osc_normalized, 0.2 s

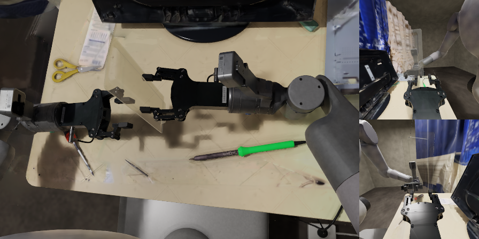R 325 -16 226, 0 99 15, 100 0 0, 51. L 290 30 230, -1 -97 26, -100 1 0, 37. Camera 147 -195 844, 21 20 -96, 4 -98 -19

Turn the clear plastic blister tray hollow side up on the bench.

[0.000, -0.001, -0.002, 0.000, 0.000, 0.000, -0.35, -0.002, 0.003, 0.001, 0.000, 0.000, 0.000, -0.03]
